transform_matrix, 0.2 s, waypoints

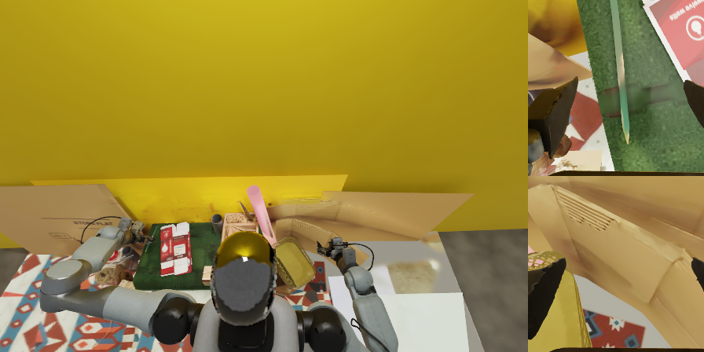R 421 -324 174, 79 23 -57, 28 -96 0, 92. L 424 624 54, 39 -7 -92, -20 -98 -1, 79. Camera -101 -47 1322, 62 4 -79, 6 -100 0
right matrix: 0.549 0.276 0.789 0.421 0.158 -0.961 0.226 -0.324 0.821 0.001 -0.571 0.174; gripper: 0.092
left matrix: 0.898 -0.198 0.394 0.424 -0.186 -0.980 -0.068 0.624 0.399 -0.012 -0.917 0.054; gripper: 0.079

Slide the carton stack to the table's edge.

left matrix: 0.867 -0.334 0.371 0.409 -0.313 -0.943 -0.117 0.610 0.389 -0.014 -0.921 0.062; gripper: 0.090
